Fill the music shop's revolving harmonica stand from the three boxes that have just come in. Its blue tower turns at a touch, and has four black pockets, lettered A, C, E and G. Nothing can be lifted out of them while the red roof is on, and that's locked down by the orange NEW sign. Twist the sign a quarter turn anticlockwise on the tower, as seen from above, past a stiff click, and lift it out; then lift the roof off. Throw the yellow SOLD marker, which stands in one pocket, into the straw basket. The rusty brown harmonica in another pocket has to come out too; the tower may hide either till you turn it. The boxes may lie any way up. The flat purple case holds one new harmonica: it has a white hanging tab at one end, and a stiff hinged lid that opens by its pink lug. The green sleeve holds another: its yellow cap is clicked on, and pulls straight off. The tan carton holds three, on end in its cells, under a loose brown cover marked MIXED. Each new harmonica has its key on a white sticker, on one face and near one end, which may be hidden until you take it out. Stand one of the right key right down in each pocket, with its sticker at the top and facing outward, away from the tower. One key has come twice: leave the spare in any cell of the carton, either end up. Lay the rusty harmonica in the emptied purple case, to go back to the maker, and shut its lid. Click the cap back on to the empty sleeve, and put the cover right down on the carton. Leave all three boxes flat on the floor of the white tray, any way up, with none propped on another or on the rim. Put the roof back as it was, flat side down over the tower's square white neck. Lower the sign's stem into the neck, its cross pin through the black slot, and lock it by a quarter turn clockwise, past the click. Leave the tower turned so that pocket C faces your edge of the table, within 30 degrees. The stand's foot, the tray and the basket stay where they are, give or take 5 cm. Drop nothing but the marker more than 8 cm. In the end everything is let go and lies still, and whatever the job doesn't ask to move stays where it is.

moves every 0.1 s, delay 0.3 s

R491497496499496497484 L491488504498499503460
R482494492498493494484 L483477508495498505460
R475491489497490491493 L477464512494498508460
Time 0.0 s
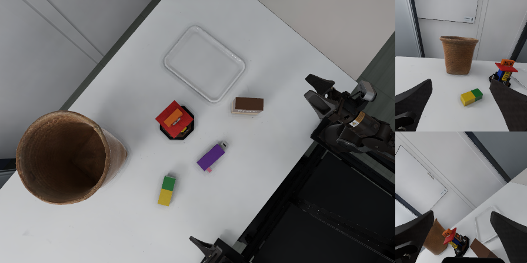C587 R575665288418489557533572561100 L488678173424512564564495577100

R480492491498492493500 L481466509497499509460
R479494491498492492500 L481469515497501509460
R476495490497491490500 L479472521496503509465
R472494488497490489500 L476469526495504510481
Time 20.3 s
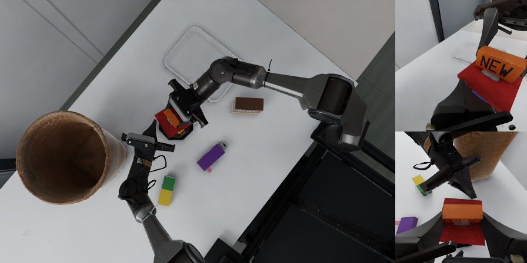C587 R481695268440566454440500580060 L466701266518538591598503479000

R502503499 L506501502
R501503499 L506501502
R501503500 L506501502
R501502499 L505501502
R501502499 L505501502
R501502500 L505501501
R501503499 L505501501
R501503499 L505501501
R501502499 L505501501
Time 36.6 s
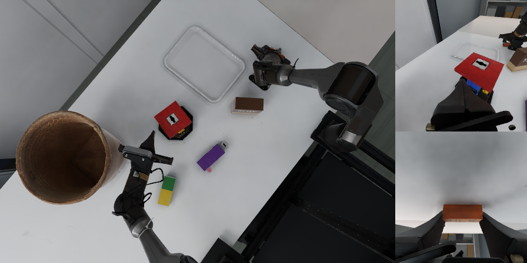C587 R573729331540576552420501560062 L466698257520538590597503477006

L511481529496480499540
R497493495 L514482525496477497538
R493486490 L517484520496476496521
R491480486 L519489511495475494507
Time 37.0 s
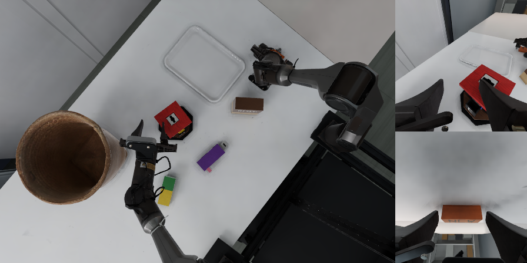C587 R573730331539576552420500559084 L466691265503541591600507494071

R490475484 L521494505495475493500
R495481489 L523500496494475492500
R499488494 L525505490493476491500
R501493498 L524509485492479492500
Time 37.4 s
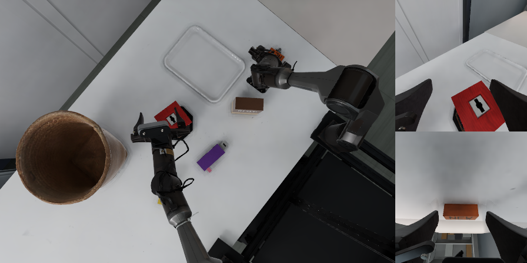C587 R570727328539576552419501559084 L472686271480546586598505520100

R502494500 L520509483493483494500
R502495500 L517509485494487495500
R501495500 L514508487495489496500
R501495500 L509504493497494498500
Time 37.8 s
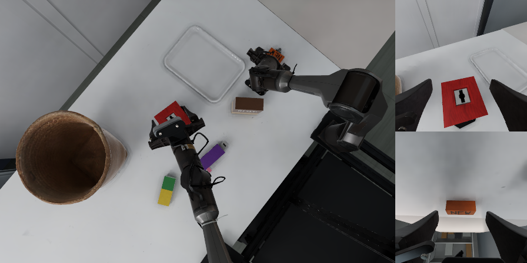C587 R568724326539576553419501559084 L480687268463555575590501544100

R501495500 L507505496498495499500
R502495500 L505507498498496499500
R502495500 L505508499498496499500
R501495500 L505510499497497500500
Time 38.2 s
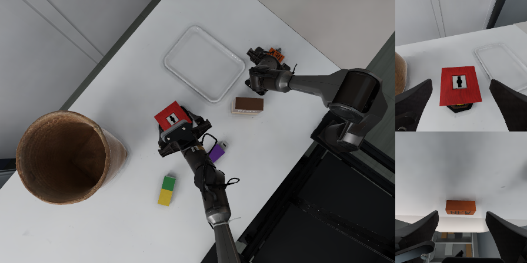C587 R568724326539576553419501559084 L483689264456560567584500554100

R501496500 L505511500497497499500
R501496500 L505512500497497499500
R501496500 L504510501497498500500
R501496500 L503507502
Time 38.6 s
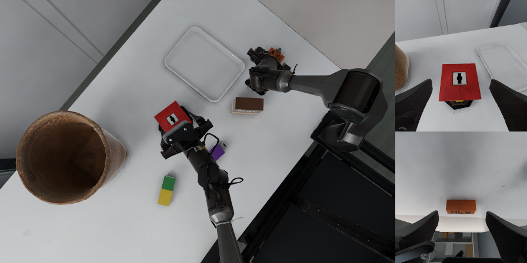C587 R569724326539576552419501559084 L484691263454562564581500558100

R501496500 L503504503
R501497500 L503502504
L503501504
L503501504
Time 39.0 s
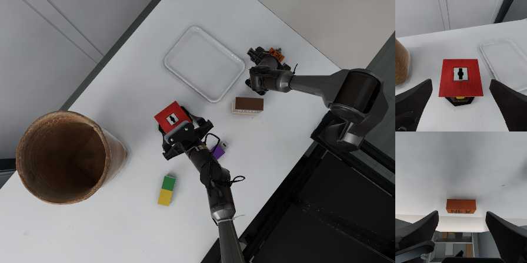C587 R569723326539576552419501559084 L485693262453564561580502560100

L502501504
L502500504
L502500503
L502500503
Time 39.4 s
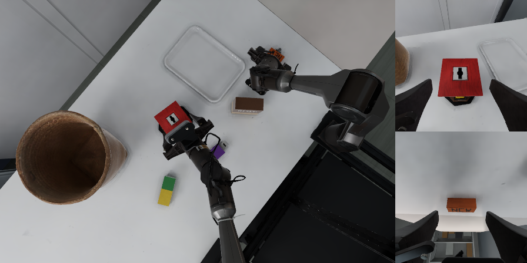C587 R569723326539576552419501559084 L485694262453564561580502560100

L502500503
L502500503
L502500503
L501500503
L501500503
L501499502
L501499502
L501499502
L501500502
L501499502
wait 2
L495505505
L490509508
L490508507
L490507508
L491506509
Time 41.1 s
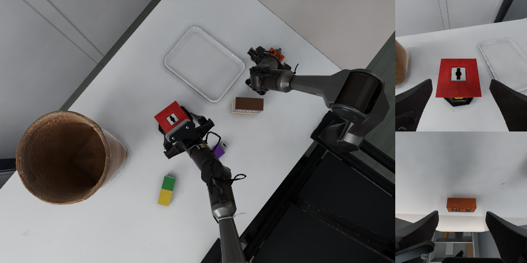C587 R569723326539576552420501559084 L485695263453564560580502560100

L493505509
L495503507
L495503506
L495503507
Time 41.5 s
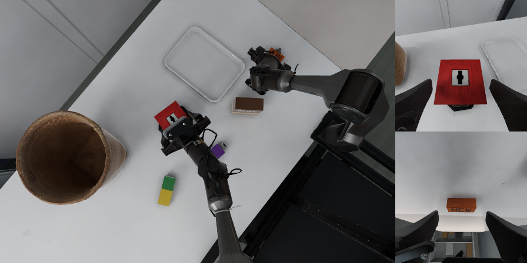C587 R569723326539576552420501559084 L483698265452565559580503561100

L494503508
L493504508
L494502506
L496501504
